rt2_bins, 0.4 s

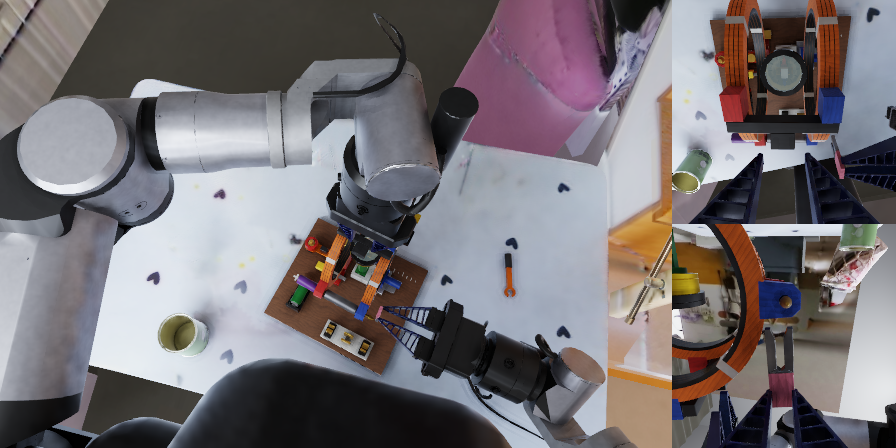R 274 -61 220, 20 98 -4, -98 19 -5, 17. L 362 -3 294, -2 1 -100, -25 -97 -1, 34. Camera 140 -12 915, 36 8 -93, 23 -97 0

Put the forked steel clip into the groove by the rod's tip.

0 130 136 131 134 133 122 255 128 128 128 128 128 128 169
